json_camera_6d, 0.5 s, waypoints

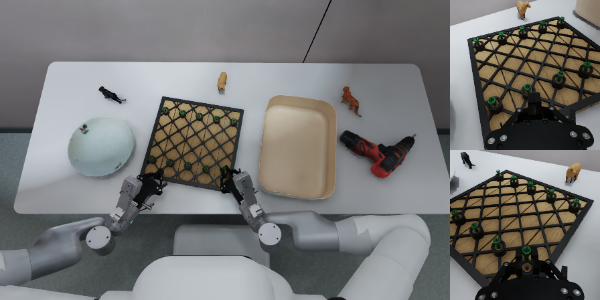R 2 68 858, -47 -67 58, 87 -47 16, 12. L -208 72 852, 47 -68 56, 87 48 -15, 0. Camera 909, 1 -32 -95
{"right": {"position": [0.002, 0.068, 0.858], "rotation": [-0.161, -0.577, -0.801, 0.867, -0.471, 0.164], "gripper": 0.012}, "left": {"position": [-0.208, 0.072, 0.852], "rotation": [0.168, -0.555, -0.815, 0.865, 0.479, -0.148], "gripper": 0.000}}

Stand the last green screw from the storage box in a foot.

{"right": {"position": [0.001, 0.072, 0.872], "rotation": [-0.160, -0.578, -0.800, 0.866, -0.470, 0.167], "gripper": 0.008}, "left": {"position": [-0.208, 0.072, 0.852], "rotation": [0.169, -0.554, -0.815, 0.864, 0.481, -0.147], "gripper": 0.000}}
